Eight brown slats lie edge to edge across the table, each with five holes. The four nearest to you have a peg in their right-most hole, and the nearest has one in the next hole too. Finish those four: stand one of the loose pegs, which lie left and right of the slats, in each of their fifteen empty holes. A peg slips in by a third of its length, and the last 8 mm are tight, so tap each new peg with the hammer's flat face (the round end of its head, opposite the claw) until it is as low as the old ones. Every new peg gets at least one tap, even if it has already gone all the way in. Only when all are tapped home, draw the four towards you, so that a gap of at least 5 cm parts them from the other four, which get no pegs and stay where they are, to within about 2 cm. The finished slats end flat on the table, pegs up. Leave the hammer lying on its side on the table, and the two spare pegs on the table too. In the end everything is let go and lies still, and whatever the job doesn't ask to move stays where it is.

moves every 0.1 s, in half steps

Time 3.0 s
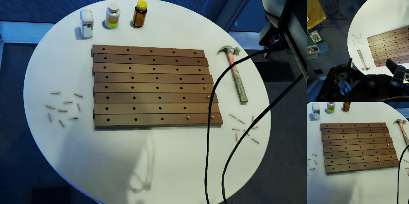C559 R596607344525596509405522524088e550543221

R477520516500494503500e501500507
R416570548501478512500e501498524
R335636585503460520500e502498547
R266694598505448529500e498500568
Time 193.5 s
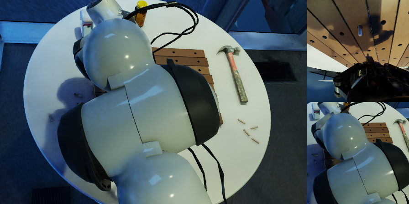C559 R547701383564575484523501597004e514590290

R507494509497506487496
R509498508499506488496
R512496509499506488496
R512492506497506490496
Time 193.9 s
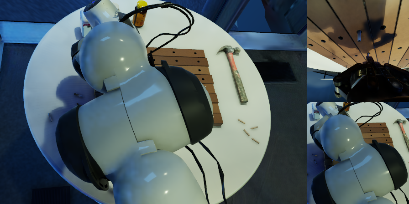C559 R547703383566574484523500597004e513592291

R512488506498506491496
R512484506498506491496
R512482506498506491496
R512482506498506491496
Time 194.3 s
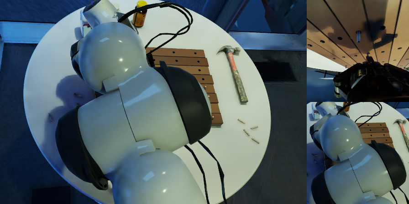C559 R547703384567572483524500597004e513593292

R511486504498506494496
R508494504
R506498501
hold
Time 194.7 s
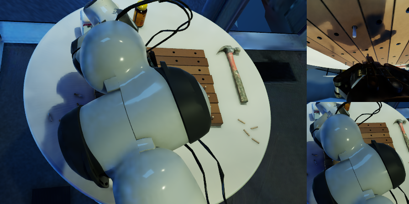C559 R549701385568571482526500597004e513594293

R498504497
R495504497
R495502497
R496500498
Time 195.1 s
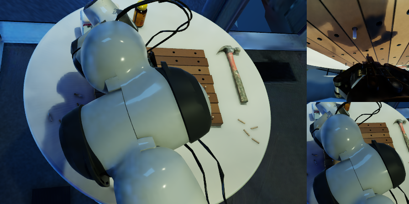C559 R548702384568571481526500597004e514595293

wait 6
R500500497
R499502496
R499504496
R499506496
R500508497
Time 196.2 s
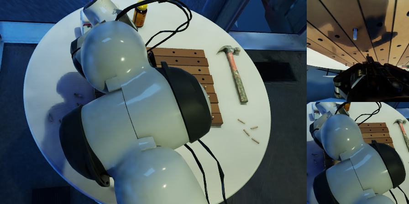C559 R548702384568571481526501597004e514595293

R500508497
R503510498
R503510498
R503510498
R502510499
R502510499
R502510499
R503508500
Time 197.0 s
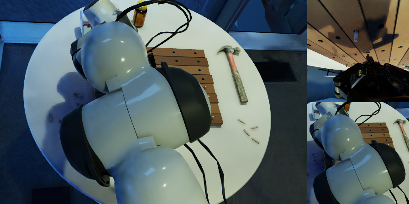C559 R548703384568571481526501596004e514595293

R501506502
hold
hold
R498500504
hold
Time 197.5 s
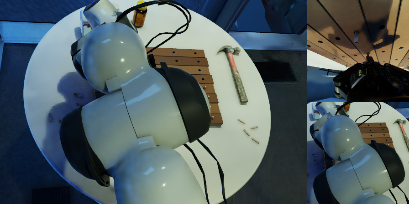C559 R548704384568571481526501596004e514596293

hold
hold
hold
hold
hold
R502500499
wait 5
R500500500
hold
R500502500
R500504500
R500506500
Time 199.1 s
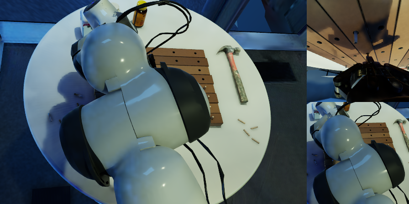C559 R548704384568571481526501597004e514596293

R500506500
R498508501
R498508501
R498510501
R498510501
R498508501
R500508500
R500508500
R500508500
R500506500
hold
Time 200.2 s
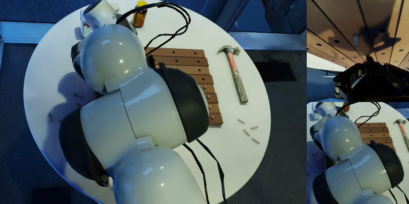C559 R548706384568571482526500597004e514596293

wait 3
R500502500
R500504500
R500504500500500500514
R500502500500500500513
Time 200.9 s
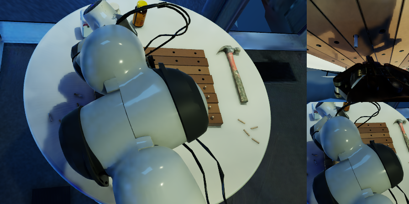C559 R548706384568571481526500597009e513596294

R500500500500500500513
hold
R500478503
R500458503
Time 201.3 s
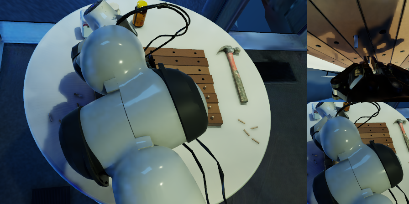C559 R549706384568571482526500597017e514596293

R503440500502500506500
R506424495503502513500
R522428483504504525500
R538438470506504536500
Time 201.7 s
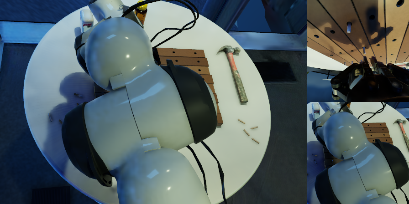C559 R550698386564575483528498596017e516591292

R561458462508504545500
R578474454508502549500
R557484455505500539500
R553488451508500539500
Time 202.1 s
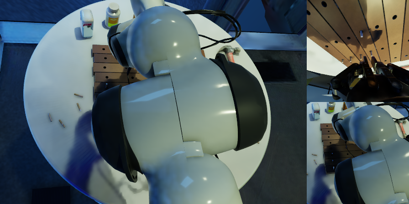C559 R564695384549586484533499594017e526579289

R544492450509500541500
R528494455509498537500
R539492456510498538500
R545490457512498541500
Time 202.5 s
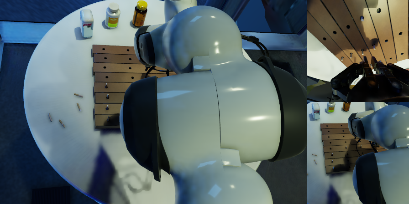C559 R573695380533593488536499593017e534572287

R534490463510496535500
R543488461511498537500
R546488461514498540500
R532488467513496533500
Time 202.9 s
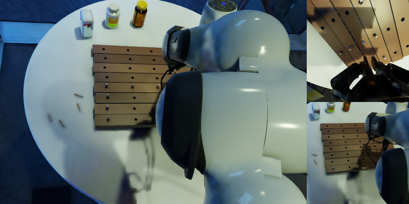C559 R583696376517598492539501592017e544568284

R541486465514498534500
R546486464517498538500
R530486471515496532500
R544486468516498533500
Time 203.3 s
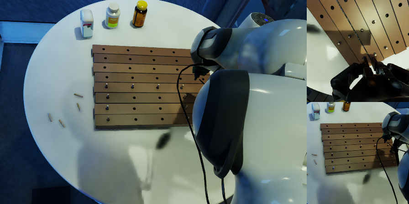C559 R593696372500600498541501591017e554565282

R548486470517498535500
R534486476515498529500
R543486471516498530500
R545486470517498535500
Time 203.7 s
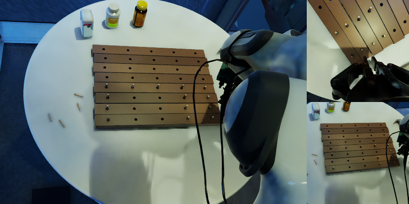C559 R604696369485599507544500590017e563565280

R529484472514496530500
R539484472515496532500
R545484477517498535500
R532486485515496532500
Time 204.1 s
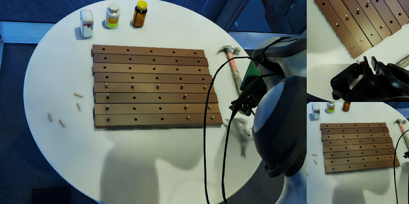C559 R613695364471595515546500589017e572565277

R546496484516498533500
R553506486517498535500
R536508494514496527500
R541518493515496529500
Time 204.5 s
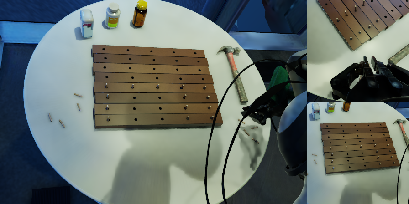C559 R622696360459588523548500588017e581568276

R540522496516498530500
R539526497515498529500
R540530496515498526500
R534532498514496524500
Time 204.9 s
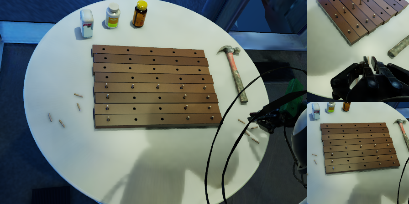C559 R630700358449581529550501586017e590575276

R527528502512496521500
R515520506510496515500
R509516508508496514500
R505510509508494514500
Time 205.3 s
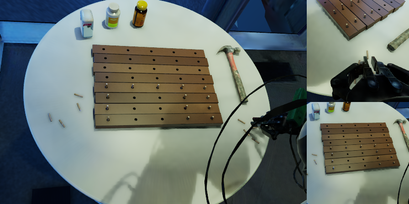C559 R634704357444576533551501586017e597581276

R503508508507494512500
R502506506507496509500
R501506504507496509500
R498506504507496509500
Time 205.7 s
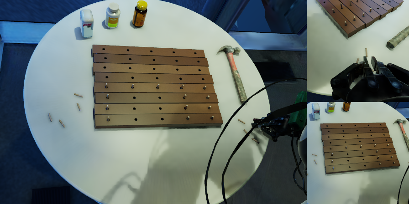C559 R636707357441573534551501586017e600584276

R498506504506494508500
R495504504505494506500
R492502503505494506500
R491498505504496505500
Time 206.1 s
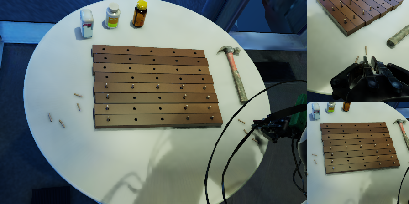C559 R637709357440572535551501586017e601586277

R489496506504496505500
R488492504504496505500
R488492504504496505500
R490492503504496505500
R490492503504496505500
